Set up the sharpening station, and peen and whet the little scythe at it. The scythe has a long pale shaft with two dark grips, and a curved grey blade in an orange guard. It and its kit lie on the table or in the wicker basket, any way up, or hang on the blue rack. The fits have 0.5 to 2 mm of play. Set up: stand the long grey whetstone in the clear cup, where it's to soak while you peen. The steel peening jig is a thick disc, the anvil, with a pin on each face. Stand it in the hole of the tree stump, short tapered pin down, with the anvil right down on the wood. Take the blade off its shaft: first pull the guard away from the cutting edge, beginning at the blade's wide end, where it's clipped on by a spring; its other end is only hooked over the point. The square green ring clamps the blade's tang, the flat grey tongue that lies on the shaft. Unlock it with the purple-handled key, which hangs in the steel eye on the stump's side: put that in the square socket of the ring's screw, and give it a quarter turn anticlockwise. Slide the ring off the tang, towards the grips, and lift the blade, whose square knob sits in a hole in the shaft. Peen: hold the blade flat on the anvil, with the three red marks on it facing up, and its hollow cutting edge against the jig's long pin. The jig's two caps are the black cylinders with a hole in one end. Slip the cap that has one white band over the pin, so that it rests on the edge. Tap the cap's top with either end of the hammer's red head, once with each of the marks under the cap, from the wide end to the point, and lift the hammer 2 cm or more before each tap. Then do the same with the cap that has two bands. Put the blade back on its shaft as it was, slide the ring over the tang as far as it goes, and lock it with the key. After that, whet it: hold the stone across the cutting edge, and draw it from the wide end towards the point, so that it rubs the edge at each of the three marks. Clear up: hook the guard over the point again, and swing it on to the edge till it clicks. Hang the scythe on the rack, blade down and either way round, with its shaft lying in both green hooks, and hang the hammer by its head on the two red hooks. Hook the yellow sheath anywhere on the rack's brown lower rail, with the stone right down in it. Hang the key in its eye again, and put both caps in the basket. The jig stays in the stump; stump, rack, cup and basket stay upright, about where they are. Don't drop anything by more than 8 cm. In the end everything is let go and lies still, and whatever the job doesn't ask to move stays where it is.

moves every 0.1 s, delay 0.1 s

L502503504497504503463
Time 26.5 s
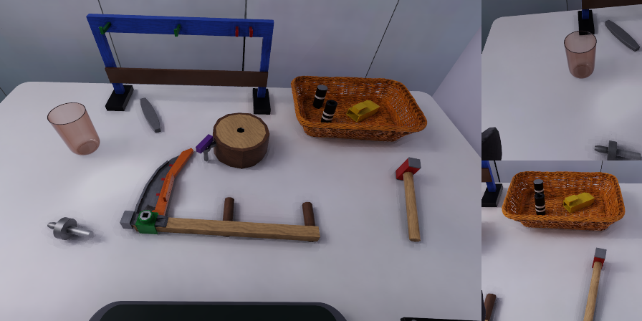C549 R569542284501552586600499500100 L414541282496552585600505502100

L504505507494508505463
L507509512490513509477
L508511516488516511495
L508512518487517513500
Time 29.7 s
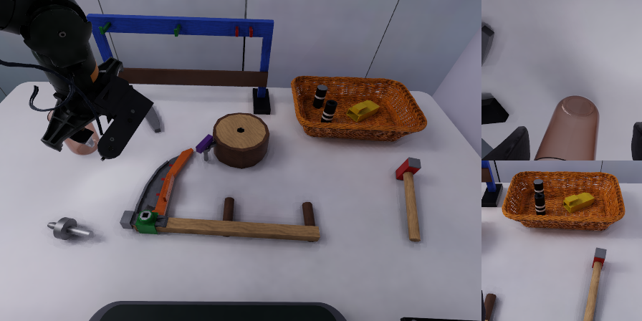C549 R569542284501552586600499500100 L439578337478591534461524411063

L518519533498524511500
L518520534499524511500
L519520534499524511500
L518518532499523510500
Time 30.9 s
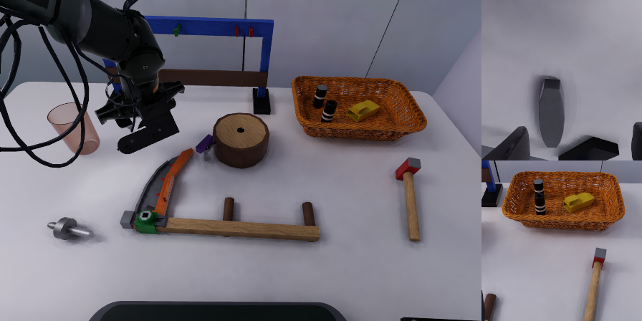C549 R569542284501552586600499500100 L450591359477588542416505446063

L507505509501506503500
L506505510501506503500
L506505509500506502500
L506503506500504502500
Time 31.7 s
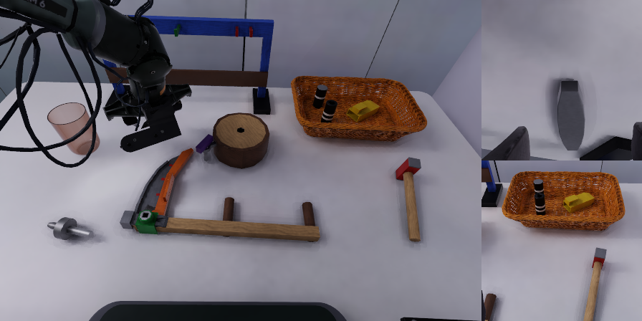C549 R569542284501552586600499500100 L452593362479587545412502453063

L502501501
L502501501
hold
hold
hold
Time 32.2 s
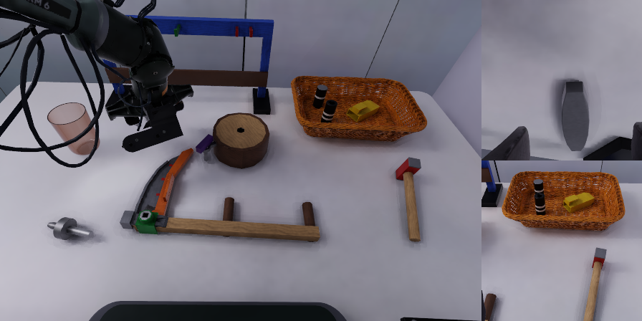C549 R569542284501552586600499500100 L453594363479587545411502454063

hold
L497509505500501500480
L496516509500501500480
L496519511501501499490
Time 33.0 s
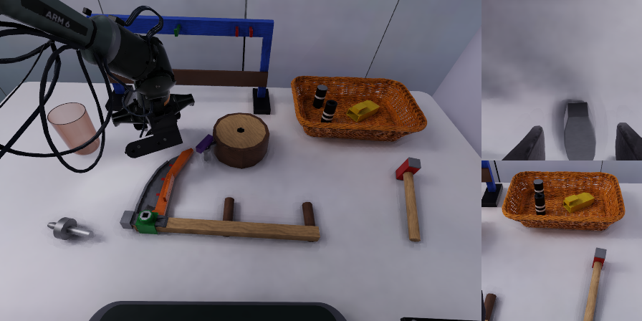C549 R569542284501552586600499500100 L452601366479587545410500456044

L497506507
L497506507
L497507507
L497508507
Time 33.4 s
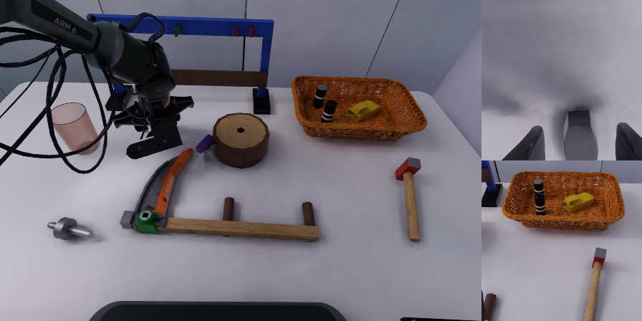C549 R569542284501552586600499500100 L452603367479587545410500456044

L497506506
L498503505
L498501504
L498500503
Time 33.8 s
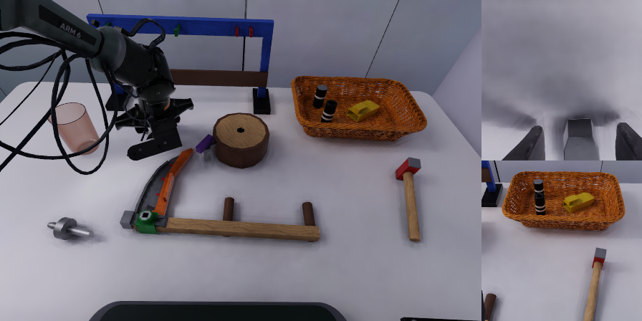C549 R569542284501552586600499500100 L451605368479587545410500456044

L498500503
L499500502
hold
hold
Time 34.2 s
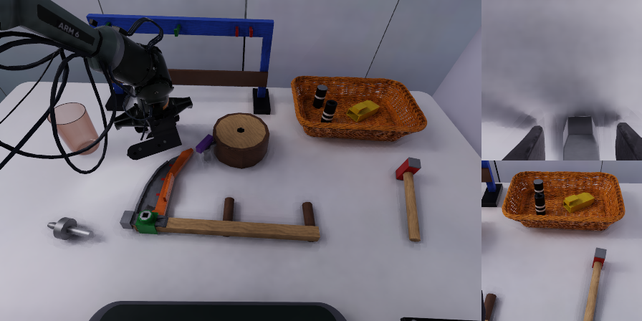C549 R569542284501552586600499500100 L451605369479587546410502455044

hold
hold
L500500500500501500460
L500500500500501500460
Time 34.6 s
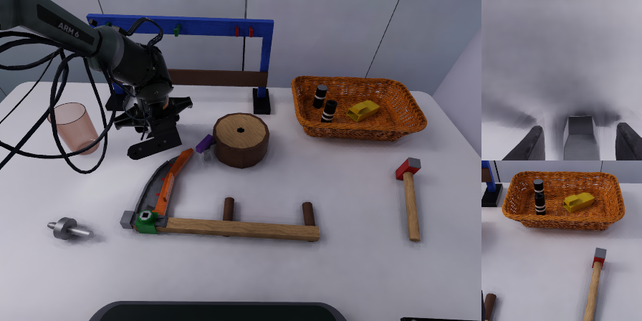C549 R569542284501552586600499500100 L451605369480587546411502455037

L500500500500500501471
L499500499500500501481
L499500499500500501481
L498500500500500501481
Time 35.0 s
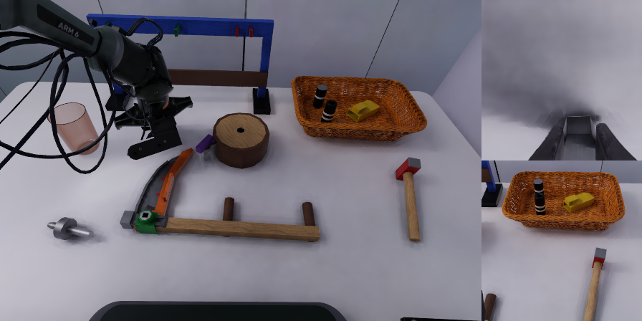C549 R569542284501552586600499500100 L451605369480586546410503456020

hold
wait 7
L500488499
L500475499
L499467498500497497490
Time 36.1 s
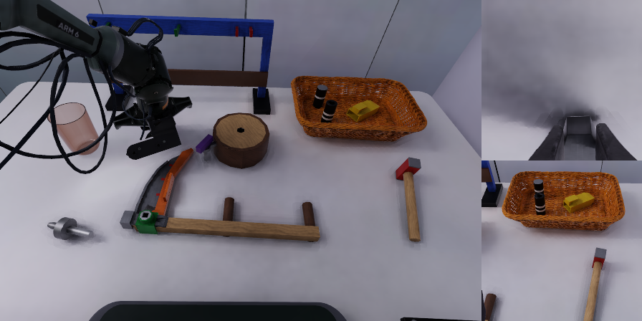C549 R569542284501552586600499500100 L450605369478586546410501456020

L499461499501495494490
L497464500503490489490
L495467500505486486490
L492470499505483484490
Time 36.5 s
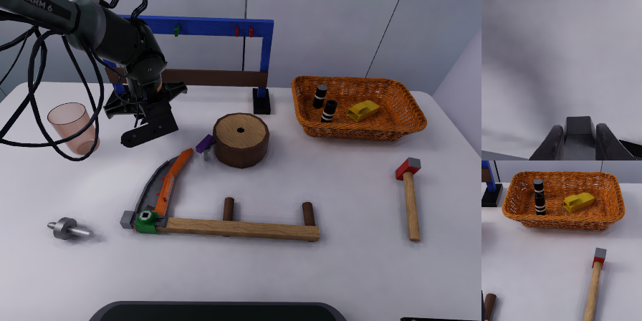C549 R569542284501552586600499500100 L449595368480587545414507449020

L492473497505482483490
L493474497505481482490
L493474497506481481490
L494473497506481481490
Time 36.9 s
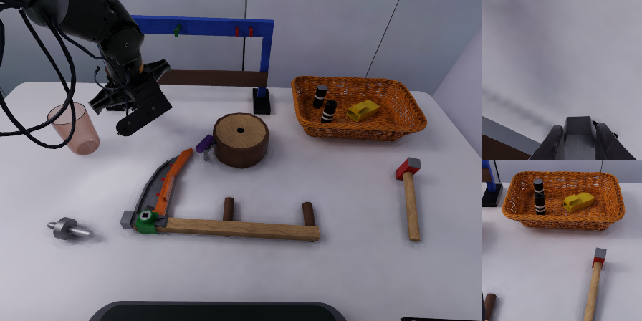C549 R569542284501552586600499500100 L444587366484588544428520434020

L494472498506481481490
L495472498506481481490
L495472499507481481490
L495472499507481481490
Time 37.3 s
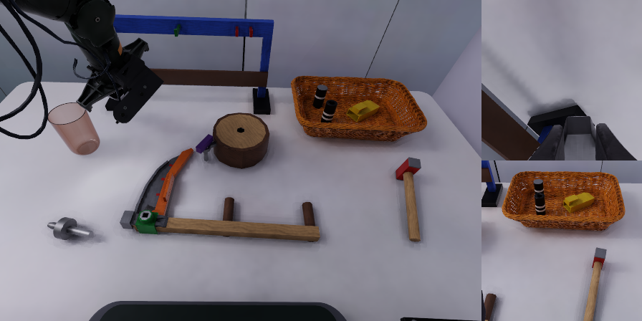C549 R569542284501552586600499500100 L440580365489589545449534421020

L495471499507481481490
L494471499507480481490
L494471499507480481490
L494471499507481481490
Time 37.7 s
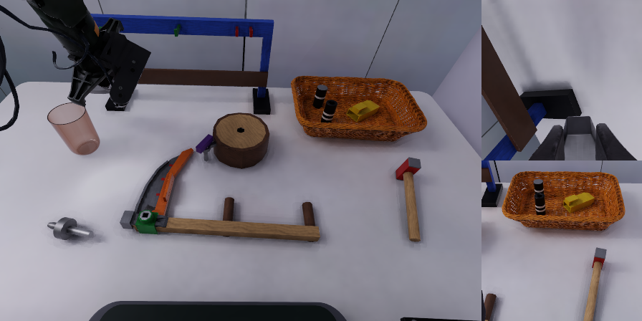C549 R569542284501552586600499500100 L437574363494588547474545414020

L494471499508481481490
L494470500508481481490
L494470500508480481490
L494470500508480481490
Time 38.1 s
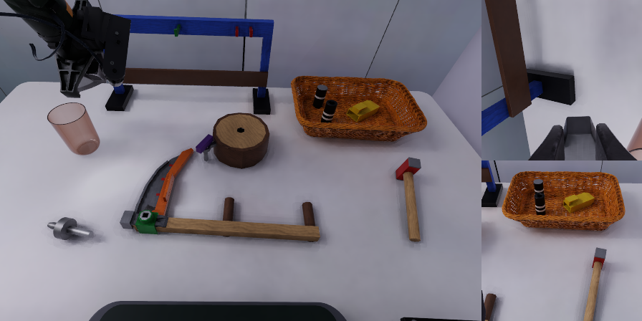C549 R569542284501552586600499500100 L433567361498586551502551414020

L494469500508480481490
L494470500508480481490
L493470500508480481490
L493470500508480482490
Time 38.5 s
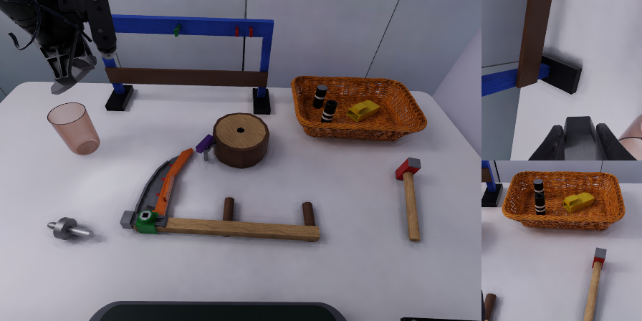C549 R569542284501552586600499500100 L430560360501584555530552420020

L493470500508480482490
L493471500508480482490
L492472499508480481490
L492474499508480481490
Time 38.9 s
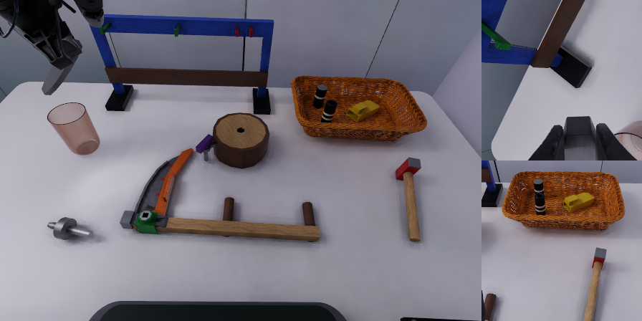C549 R569542284501552586600499500100 L427553359502580559555549432020

L492474499508480481490
L492475500509480481490
L492476500509481481490
L492478501509481481490
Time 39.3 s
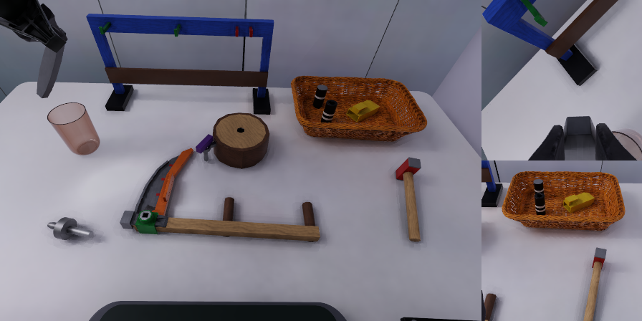C549 R569542284501552586600499500100 L423548357502578563577540449020

L492480501509481481490
L491483501510480482490
L491487501510480482490
L492491501509481483490
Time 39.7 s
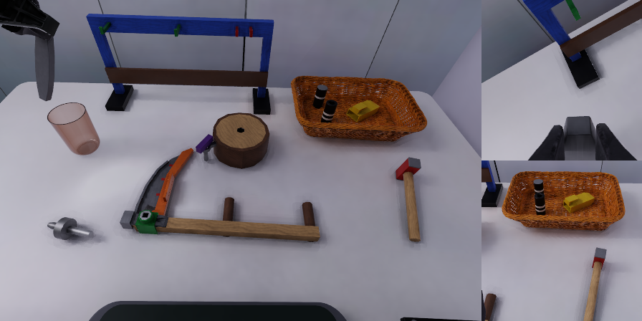C549 R569542284501552586600499500100 L420546356501574567592526470020

L492493502509484485490
L493493502508487488490
L493493503508488489490
L494493503508488489490
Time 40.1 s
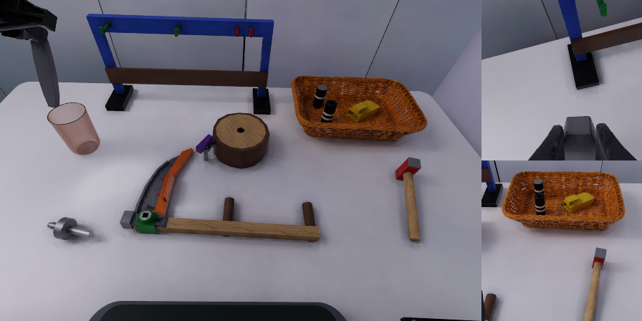C549 R569542284501552586600499500100 L418548354499572569598513488020

L493493503508488490490
L495492503508490492490
L497490503507494495490
L499488504507497497490
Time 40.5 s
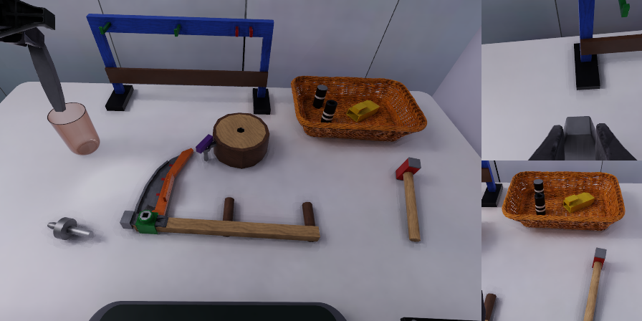C549 R569542284501552586600499500100 L416550354497571571600504501020

L500487505506499499490
L500487505506500499490
L500487504505500499490
L501487504505500500490
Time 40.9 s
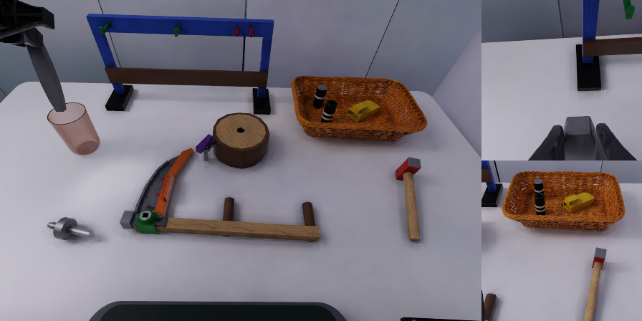C549 R569542284501552586600499500100 L416550354496570571600503502020

L501489504505500500490
L501492503504500500490
L500495502
hold
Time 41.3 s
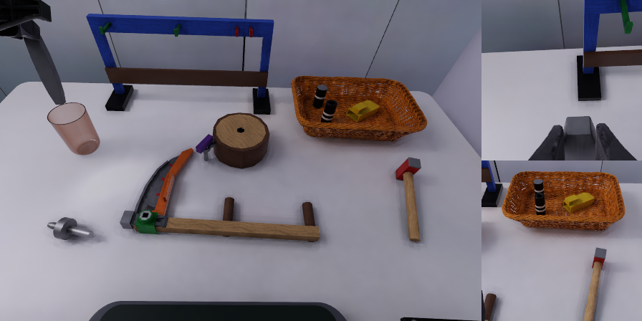C549 R569542284501552586600499500100 L416547355496567574600503503020

hold
hold
L500515501
L500528501499500500490
L500540501
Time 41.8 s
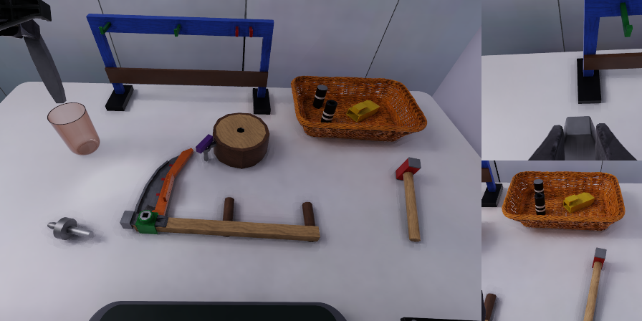C549 R569542284501552586600499500100 L416548355496566575600502503020

L500548502
L500550502
L500545502498501499490
L500534502
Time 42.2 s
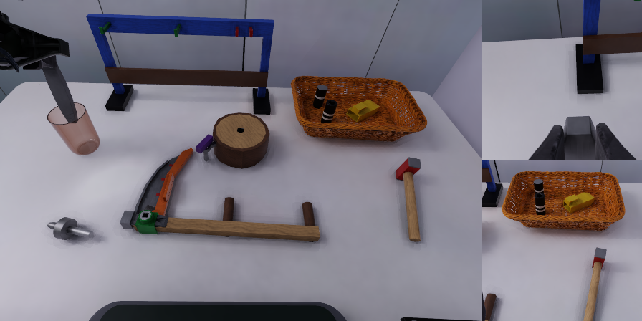C549 R569542284501552586600499500100 L416561355496566575600503502020

L499528502
L499525501
L499524500
L499523499
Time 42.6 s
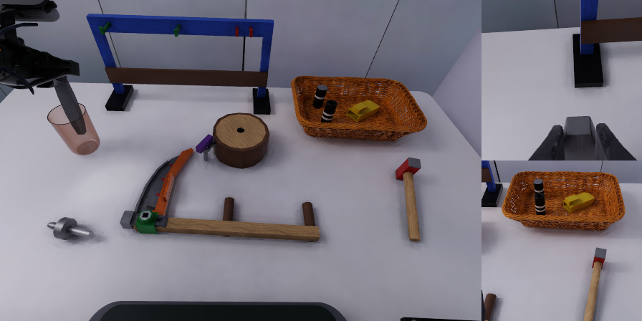C549 R569542284501552586600499500100 L416568356498566575600502501020

L498518499
L498516499
L498515499
L498514498
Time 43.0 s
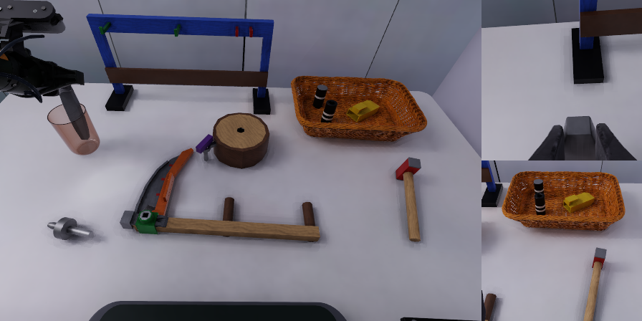C549 R569542284501552586600499500100 L416572356498566575600502501020

L498514498
L498514498
L499514498499499501490
L499514498
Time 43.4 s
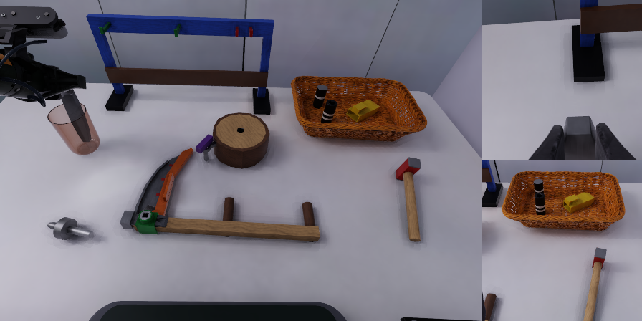C549 R569542284501552586600499500100 L416574357498566575600502501020

L499512498
L499510498
L500509497498500500514
L500509497498500500514
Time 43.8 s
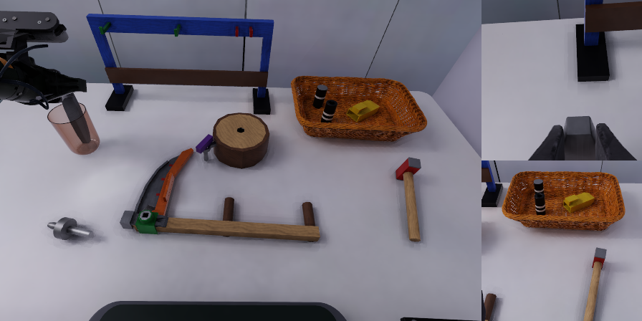C549 R569542284501552586600499500100 L415575357497565576600502502020

L500509497498500500511
L500509497
L501508497
L501506498
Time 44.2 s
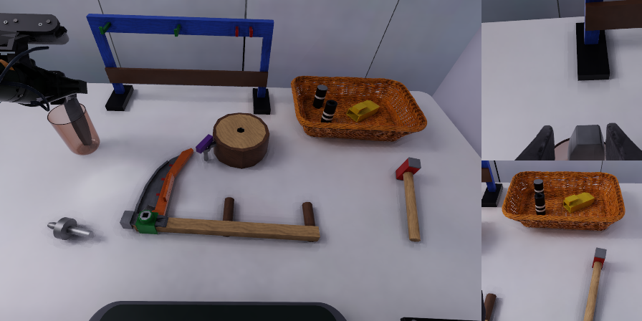C549 R569542284501552586600499500100 L415576356497565576600502502032

L500503499
L500502499
hold
hold
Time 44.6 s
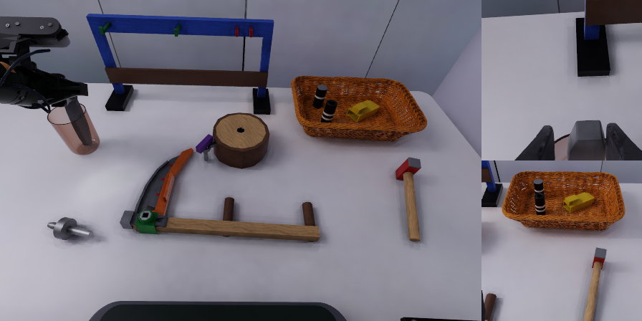C549 R569542284501552586600499500100 L415577356497566575600502503032

hold
L500489489
L501478479
L501476477499500501500
L501480481499501502500
L505491478495505503520
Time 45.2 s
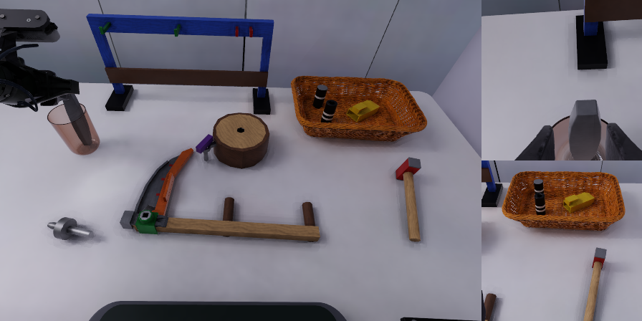C549 R569542284501552586600499500100 L415572351496567574600503502032

L509498472493510504520
L514506468490515506511
L516510468488518507500
L518513469488520507500
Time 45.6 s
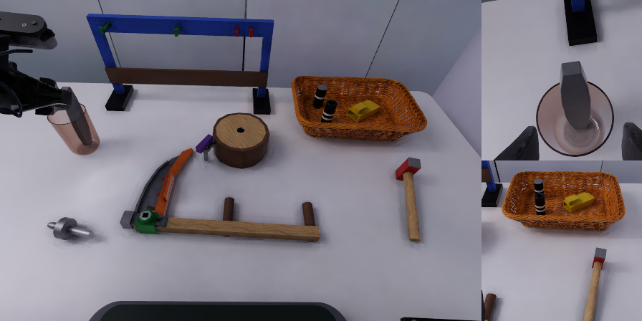C549 R569542284501552586600499500100 L417572342500573569599508491052

L518512469488520507500
L516512470488520508500
L515511471488520509500
L515511471488520510500
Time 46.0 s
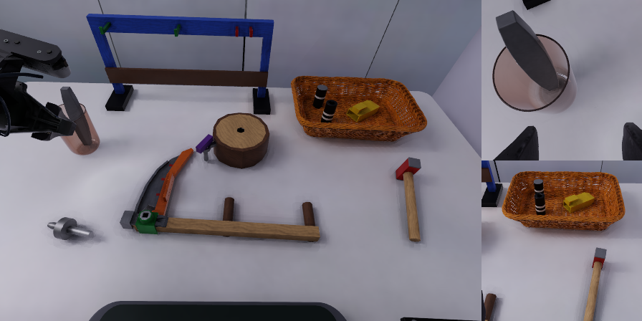C549 R569542284501552586600499500100 L422577333507582557594513469052

L514511471488520510500
L513511472488520510500
L512511473489519510500
L511510475489520511500
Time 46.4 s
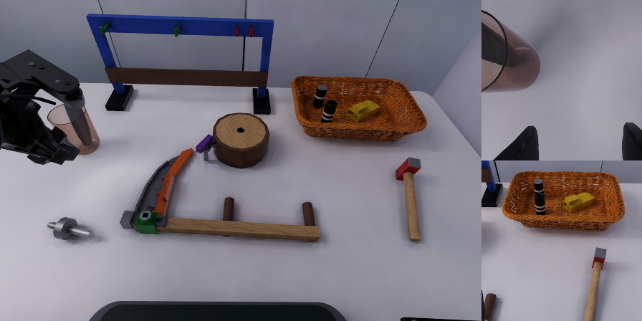C549 R569542284501552586600499500100 L426581324509590544583517447052

L510509476489520511500
L509509476489520511500
L509509478490520512500
L509509480490520512500
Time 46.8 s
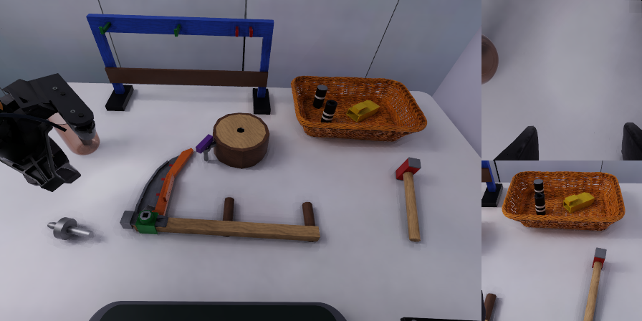C549 R569542284501552586600499500100 L429584316507595531567519428052

L508508481490520512500
L507507482490519512500
L507507483491520512500
L506507484492520513500
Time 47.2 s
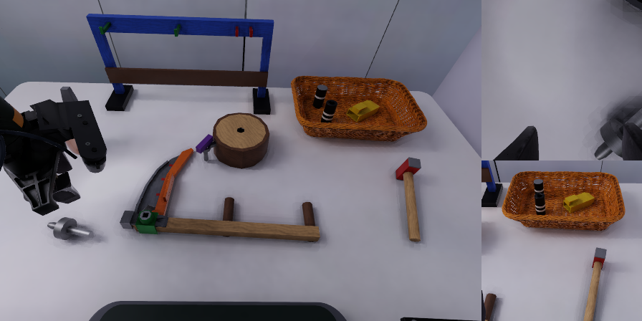C549 R569542284501552586600499500100 L431587310500598520546518413052

L506506484492520513500
L505506485492520513500
L505505485492519513500
L504505486493519514500
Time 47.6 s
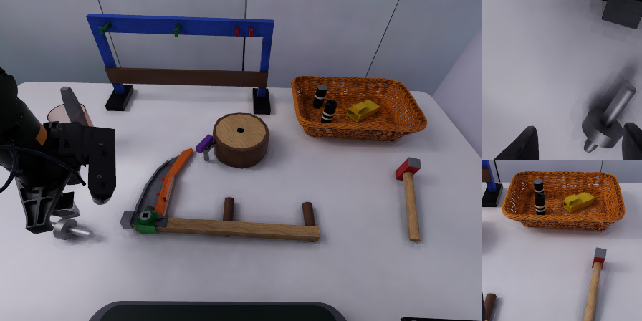C549 R569542284501552586600499500100 L434589305491599513522515404052

L503504487494520514500
L501502492496513510500
L501502493496511509500
L501501493497511509500
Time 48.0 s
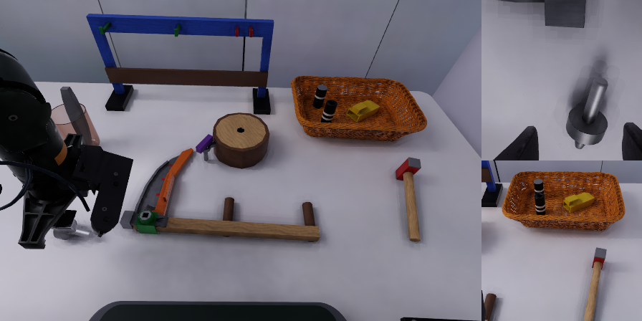C549 R569542284501552586600499500100 L435591301482598509501510400052

L502501493497512510500
L500500496498508507500
L500500496498508507500
L500501495498509508500
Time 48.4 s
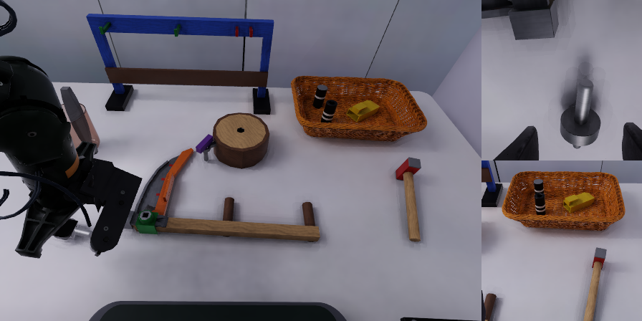C549 R569542284501552586600499500100 L436592299475596509489506401052

L501501494497511509500
L500500496498509508500
L499499498499505505500
L499498500500502503500
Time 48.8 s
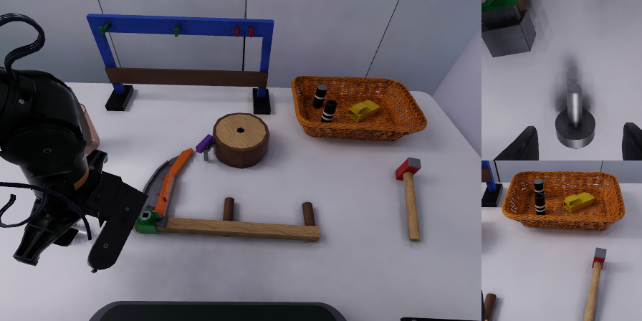C549 R569542284501552586600499500100 L437593297470595510478503402052

L499498501
L498498501
L498497501
L499498501
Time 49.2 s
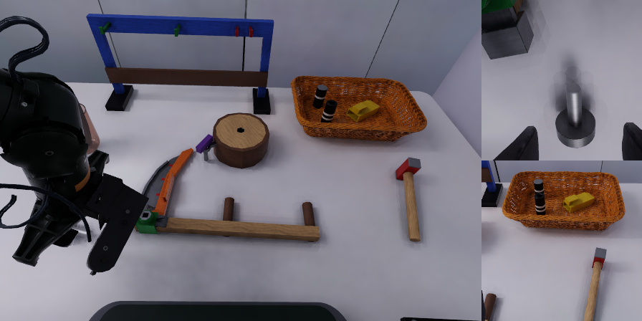C549 R569542284501552586600499500100 L437593297469594510477502403052

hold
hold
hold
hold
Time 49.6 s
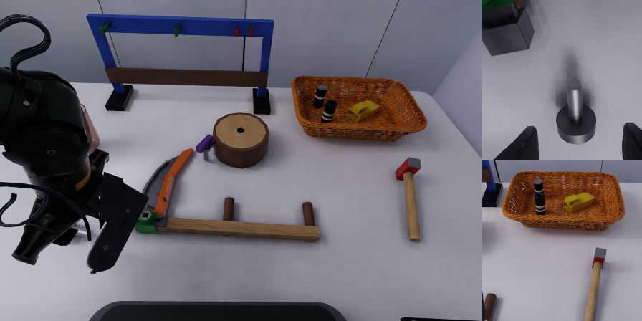C549 R569542284501552586600499500100 L437592297468594510477502403052

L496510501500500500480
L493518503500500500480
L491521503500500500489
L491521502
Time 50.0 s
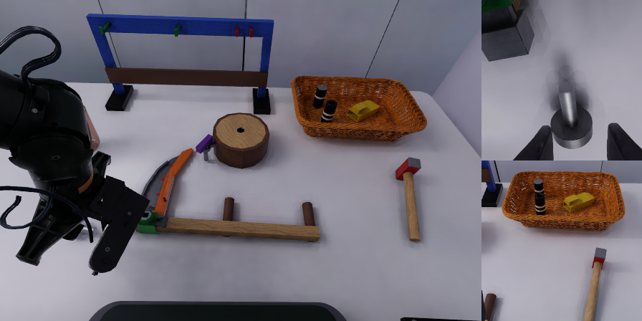C549 R569542284501552586600499500100 L436595298467594510476502403033

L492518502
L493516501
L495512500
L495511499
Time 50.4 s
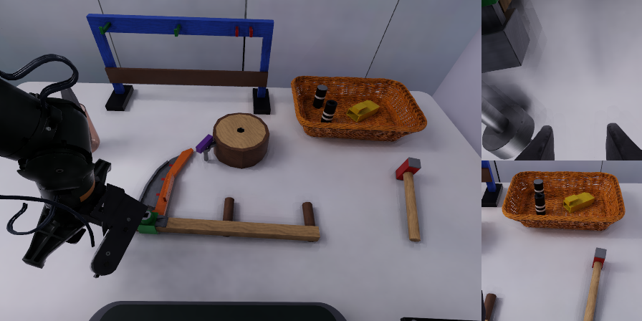C549 R569542284501552586600499500100 L434600299467594510476502403032

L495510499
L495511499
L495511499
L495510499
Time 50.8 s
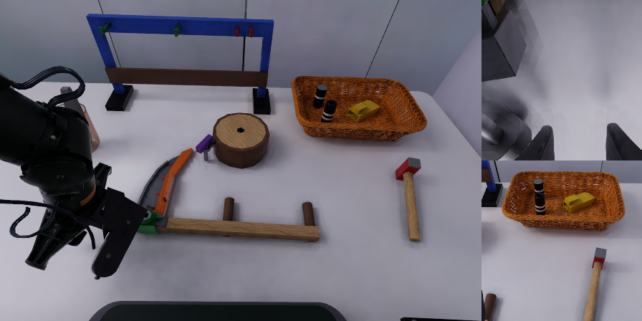C549 R569542284501552586600499500100 L433603300467594511476502403032

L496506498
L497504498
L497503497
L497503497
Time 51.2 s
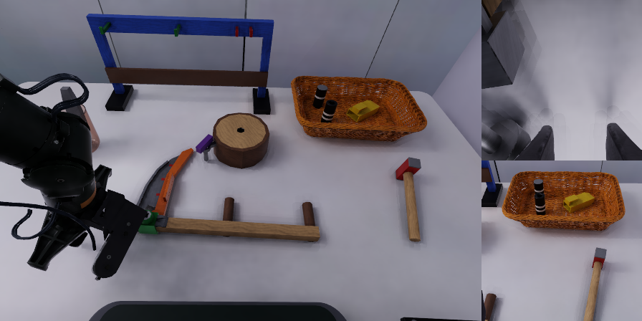C549 R569542284501552586600499500100 L433604300467594511475503403032

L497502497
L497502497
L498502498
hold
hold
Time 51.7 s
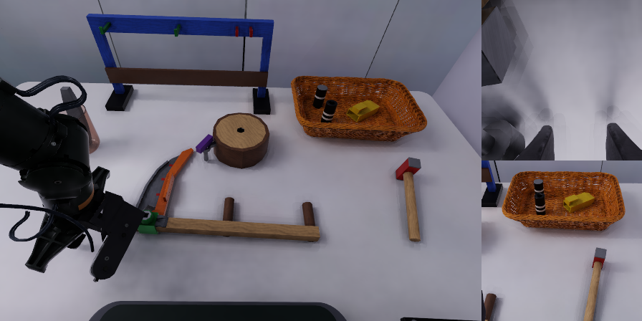C549 R569542284501552586600499500100 L432605299467594510476502403032

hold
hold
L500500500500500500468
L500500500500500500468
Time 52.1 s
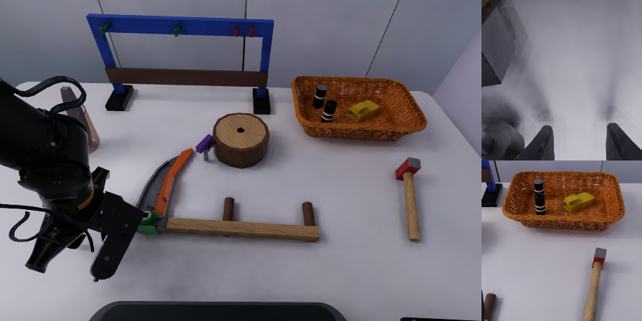C549 R569542284501552586600499500100 L432605299468594510476502403025

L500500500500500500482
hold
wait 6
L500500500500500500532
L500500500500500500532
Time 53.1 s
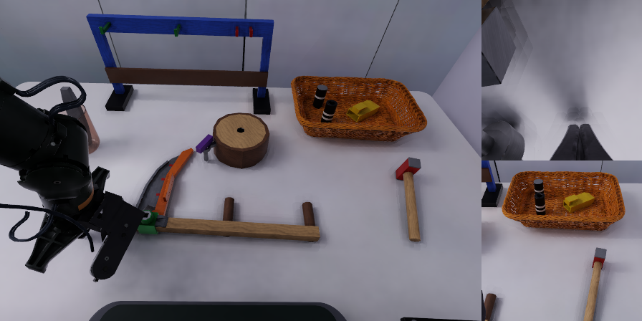C549 R569542284501552586600499500100 L432605299468594510476502403005

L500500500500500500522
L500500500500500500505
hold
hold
